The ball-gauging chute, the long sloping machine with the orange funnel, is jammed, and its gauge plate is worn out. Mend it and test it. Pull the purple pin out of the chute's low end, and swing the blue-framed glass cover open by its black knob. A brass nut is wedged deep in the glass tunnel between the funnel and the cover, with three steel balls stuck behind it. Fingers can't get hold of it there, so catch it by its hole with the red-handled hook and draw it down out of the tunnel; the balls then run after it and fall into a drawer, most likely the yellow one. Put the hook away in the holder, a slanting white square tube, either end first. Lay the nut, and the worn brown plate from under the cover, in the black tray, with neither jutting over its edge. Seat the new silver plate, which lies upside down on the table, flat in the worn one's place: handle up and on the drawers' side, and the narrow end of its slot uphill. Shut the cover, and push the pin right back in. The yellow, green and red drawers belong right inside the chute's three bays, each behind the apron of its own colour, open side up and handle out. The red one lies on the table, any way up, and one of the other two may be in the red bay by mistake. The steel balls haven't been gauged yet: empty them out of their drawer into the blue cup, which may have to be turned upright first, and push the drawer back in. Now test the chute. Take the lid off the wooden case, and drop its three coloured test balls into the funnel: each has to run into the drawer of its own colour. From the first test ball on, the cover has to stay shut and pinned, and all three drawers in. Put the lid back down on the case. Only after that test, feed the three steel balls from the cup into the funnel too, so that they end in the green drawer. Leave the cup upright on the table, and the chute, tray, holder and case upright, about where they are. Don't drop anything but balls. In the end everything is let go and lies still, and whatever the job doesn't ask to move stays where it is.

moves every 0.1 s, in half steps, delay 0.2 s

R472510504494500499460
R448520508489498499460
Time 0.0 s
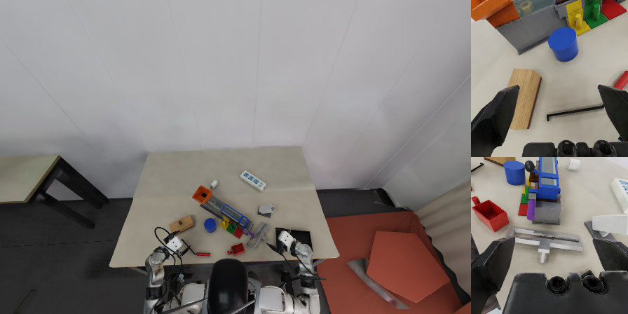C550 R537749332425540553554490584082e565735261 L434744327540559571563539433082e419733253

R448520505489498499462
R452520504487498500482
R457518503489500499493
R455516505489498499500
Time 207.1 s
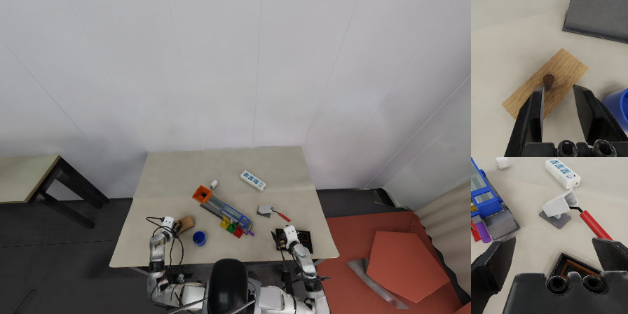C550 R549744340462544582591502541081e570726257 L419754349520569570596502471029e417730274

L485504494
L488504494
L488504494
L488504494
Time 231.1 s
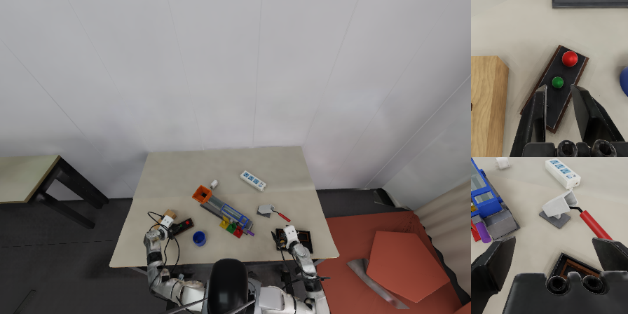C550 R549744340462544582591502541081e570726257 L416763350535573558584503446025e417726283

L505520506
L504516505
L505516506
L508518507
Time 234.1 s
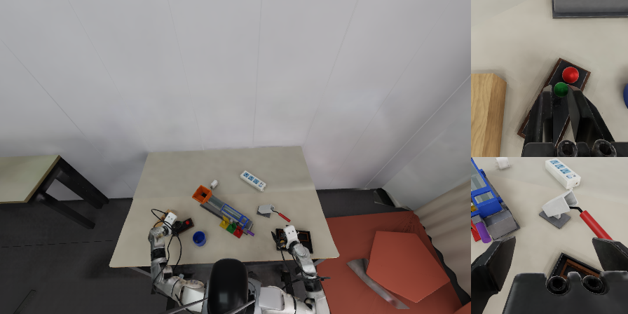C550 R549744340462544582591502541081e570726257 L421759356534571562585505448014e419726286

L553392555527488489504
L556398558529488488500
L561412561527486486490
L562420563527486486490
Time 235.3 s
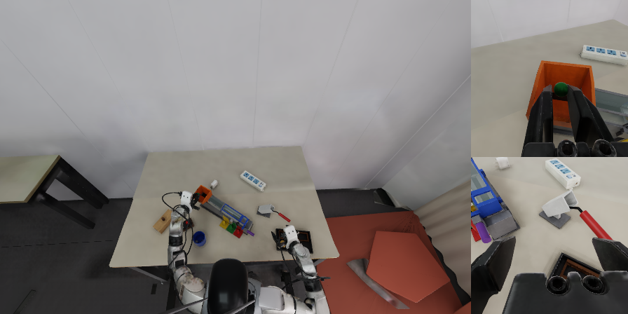C550 R549744340462544582591502541081e570726257 L447728383530537588594503467014e431729300

L521496524510496497504
L518494519509496498500
L517494515507498499490
L515494513507498499490
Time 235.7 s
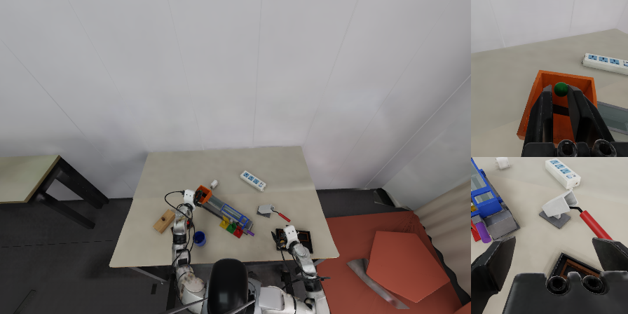C550 R549744340462544582591502541081e570726257 L449729386528532590595502470014e434730302

L517496515507498499504
L518496514507500499500
L515496513507500499490
L515492509
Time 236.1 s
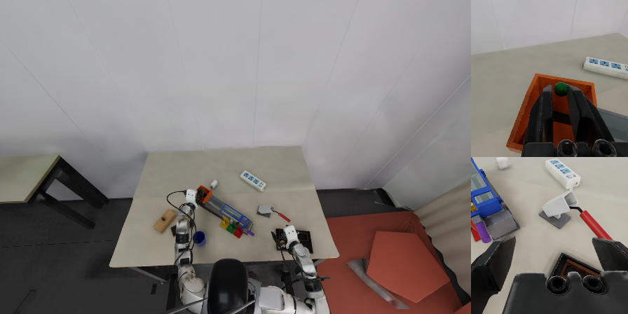C550 R549744340462544582591502541081e570726257 L451730388527530591596501471014e436731303

L512492506504502502504
L510490503
L510490503504502502490
L508488501504500502515
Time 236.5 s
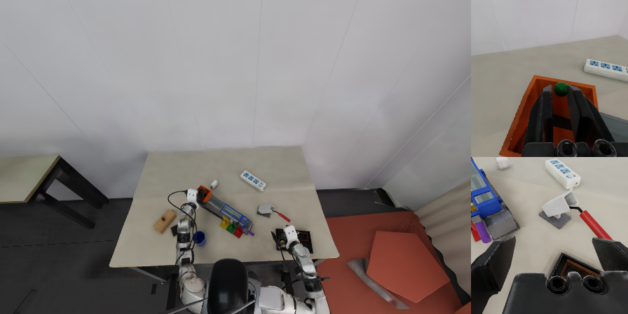C550 R549744340462544582591502541081e570726257 L452730389527529592596500472014e437731303

L508488501504502502516
L508492501501502502512
L506498501
hold
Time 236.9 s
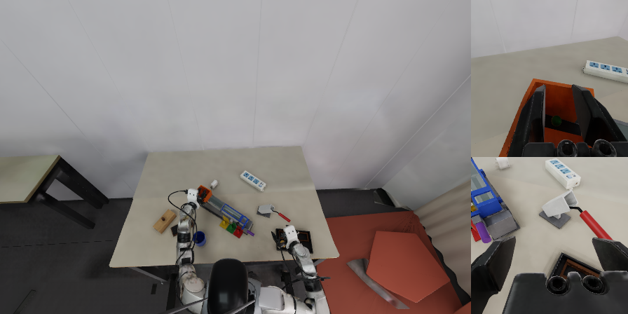C550 R549744340462544582591502541081e570726257 L452729389527528592596502472028e438731303

hold
hold
hold
hold
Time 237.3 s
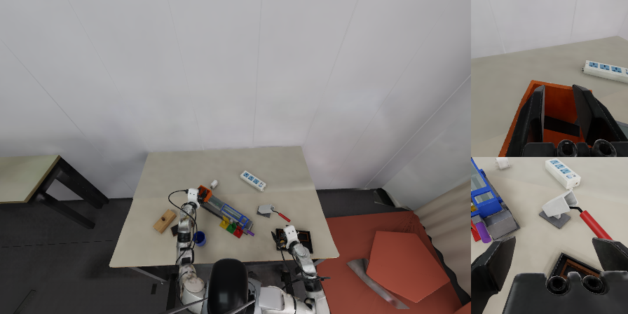C550 R549744340462544582591502541081e570726257 L452729389527528592596502471028e438731303

hold
hold
hold
hold
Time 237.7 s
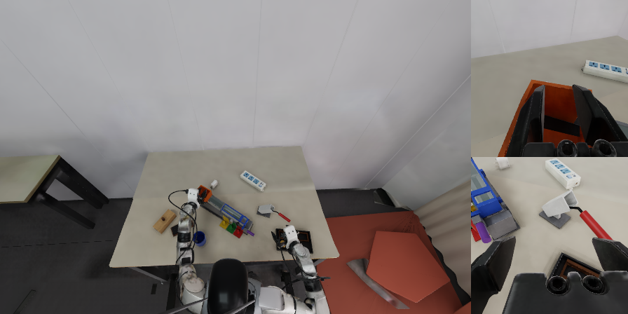C550 R549744340462544582591502541081e570726257 L452729389527528592596502471028e438731303

hold
hold
hold
hold
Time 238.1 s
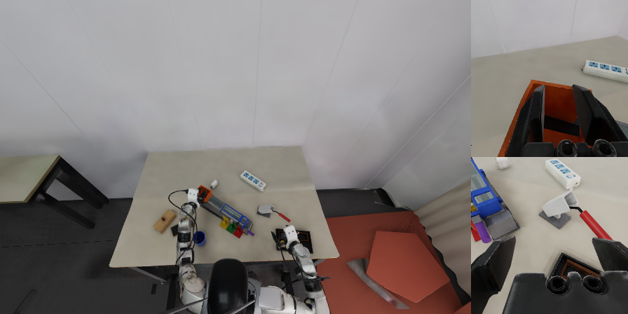C550 R549744340462544582591502541081e570726257 L452729389527528592596502471028e438731303

hold
L486490483495502504500
L470480465491506507500
L454484447484510512508
L449496441480514513508
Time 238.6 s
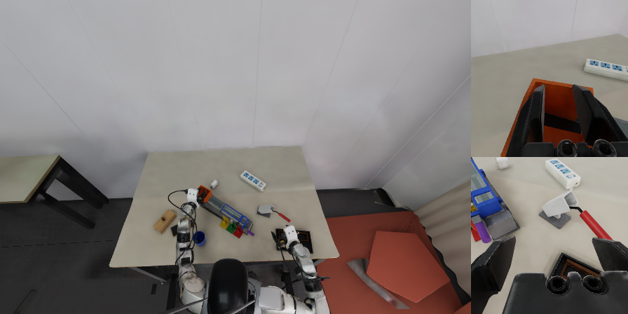C550 R549744340462544582591502541081e570726257 L450728387526531591596504471028e435729302

L459506451480512510505
L465522452479512509500
L465540449478512507500
L459542451479510509500
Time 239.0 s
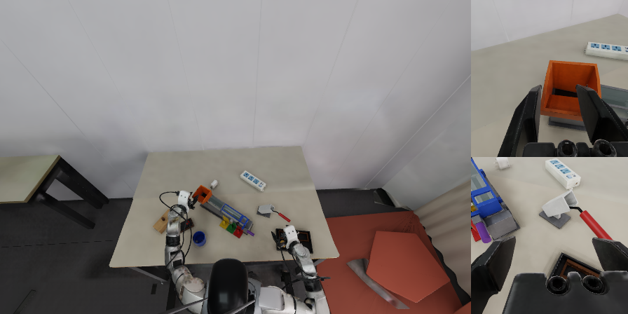C550 R549744340462544582591502541081e570726257 L442728378530543585593508464036e427726298

L464544454481510508500
L465552456481510508500
L464556457482510506500
L465558459485508507500
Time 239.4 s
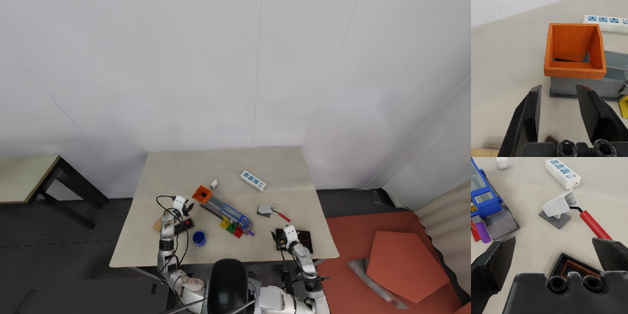C550 R549744340462544582591502541081e570726257 L435736370532556577590508457036e422725293

L464560460485506507500
L466560463485506507500
L467556468487506505500
L469552471488504504500
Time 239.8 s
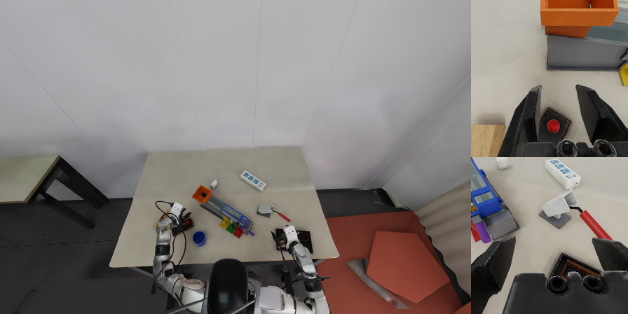C550 R549744340462544582591502541081e570726257 L431747362534565568587506451036e419726288

L472546474489502506500
L476538479491500505500
L476530483494500505500
L479526486494500502500
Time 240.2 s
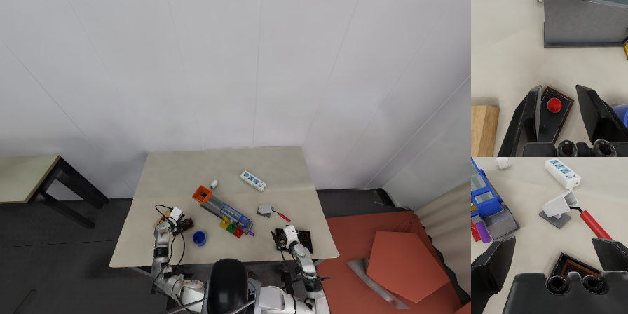C550 R549744340462544582591502541081e570726257 L428756358535570562585504448036e419727286

L482522486
L483520488496498501500
L486516488
L487516490497500502500
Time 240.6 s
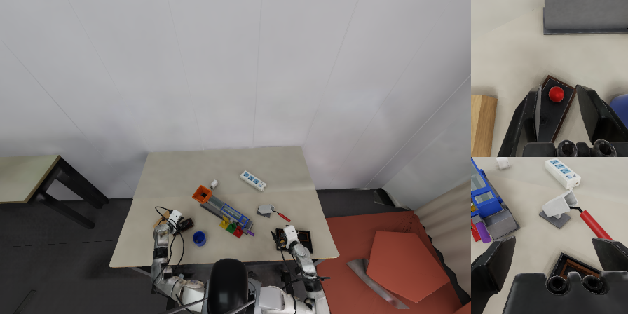C550 R549744340462544582591502541081e570726257 L426760356535572560585504447036e419727285

L486518488
L487514490496500501500
L489510493
L491506495
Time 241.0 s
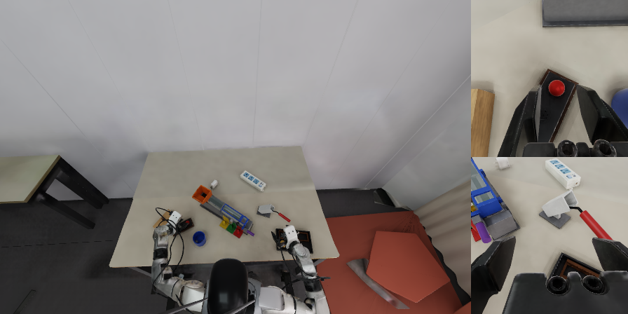C550 R549744340462544582591502541081e570726257 L425762355535573559584504446036e419727285

L490502497
L490500497
L490500497
L493498498
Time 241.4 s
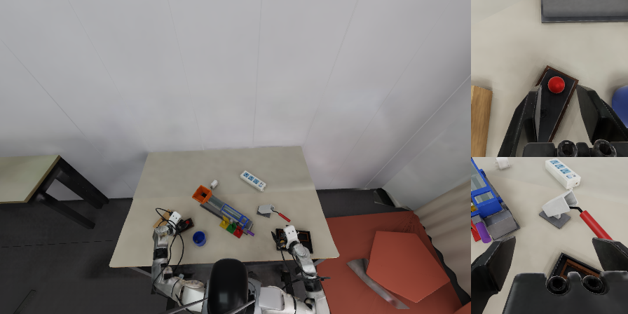C550 R549744340462544582591502541081e570726257 L425763355535574558584503446036e419728285

L494498499
L496498498
hold
hold
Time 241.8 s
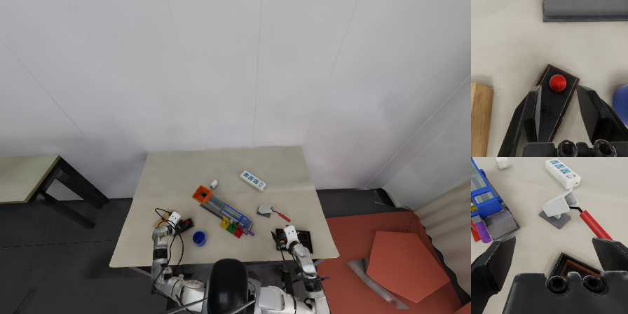C550 R549744340462544582591502541081e570726257 L424763354535574558584503446036e419727285

hold
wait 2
L502512506
L505522509
L507528512
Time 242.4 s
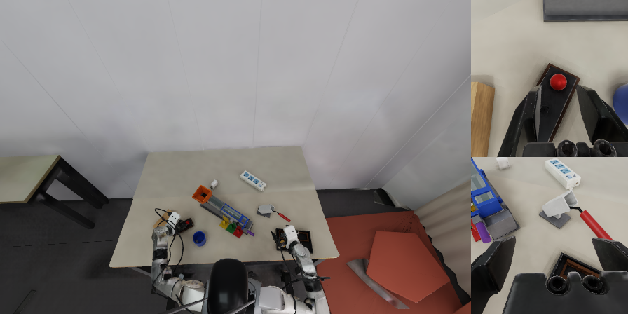C550 R549744340462544582591502541081e570726257 L424763354535574558584503446036e419728285

L505520506
L505516506
L505514506
L509518508
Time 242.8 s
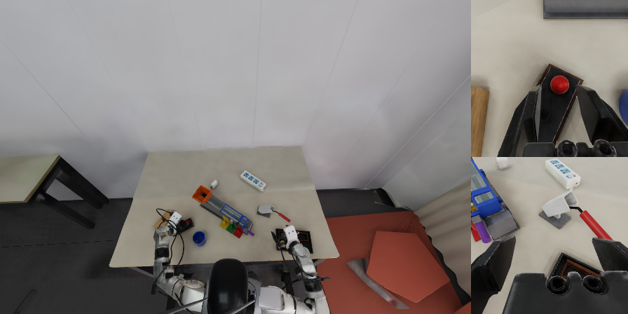C550 R549744340462544582591502541081e570726257 L425766356535574558584503446036e420729286

L508518507
L508516507
L506512508
L507508505
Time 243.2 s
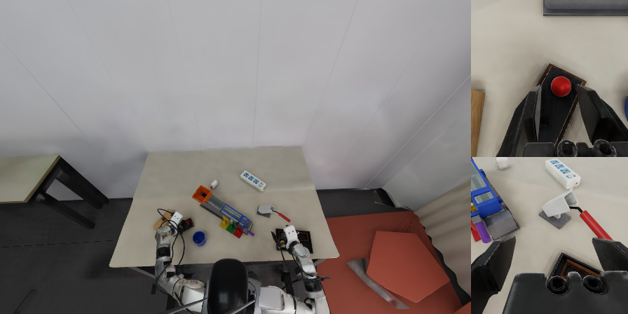C550 R549744340462544582591502541081e570726257 L426769357535574558584503446036e421730287

L504506502
L506504501
L506504501
L506504501
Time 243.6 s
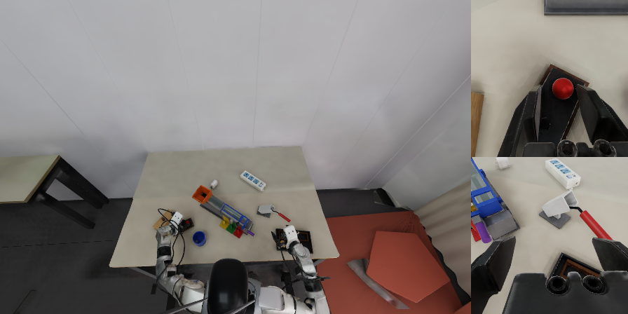C550 R549744340462544582591502541081e570726257 L426769357535574558584503446036e422730288

L506504501
L503502500
hold
L501500502501498502478
L501500502501498502478
L503498500500500500487
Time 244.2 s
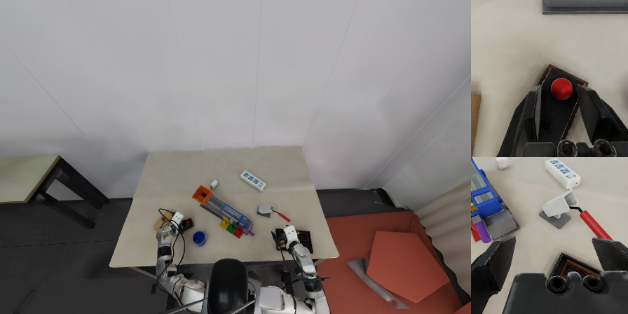C550 R549744340462544582591502541081e570726257 L426770357534574558584503446027e422730288

L499500498500500500493
L499500498500500500493
L498500501500498500493
hold
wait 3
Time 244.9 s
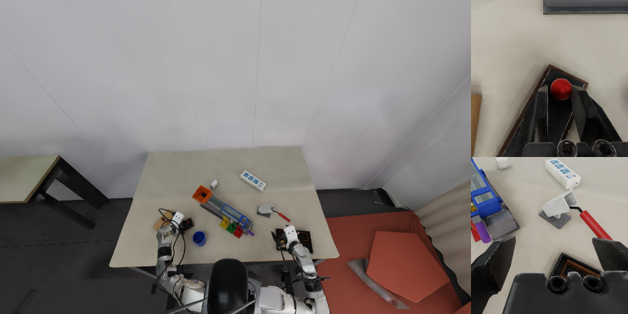C550 R549744340462544582591502541081e570726257 L426770357534574558584504447022e422730288

L501484502
L502468503502502499490
L506446511506502498490
L512428519511504494490
L519414528514504492490
